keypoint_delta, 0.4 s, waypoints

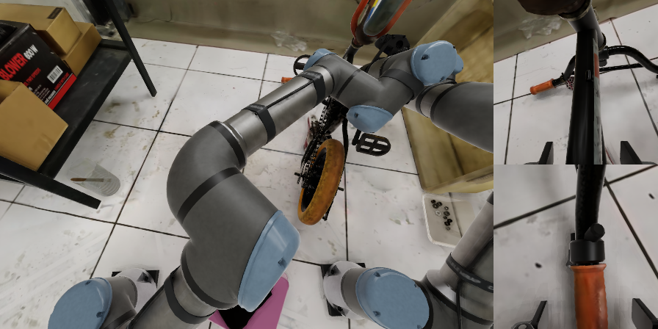R 588 718 665, -24 93 28, 57 -10 81, 77. L 339 483 542, -5 75 66, 90 32 -30, 64. Camera 741, 1 90 44, 100 -2 0

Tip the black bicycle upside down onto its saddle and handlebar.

R500487498498500496504499504 L502458470497499502505502500
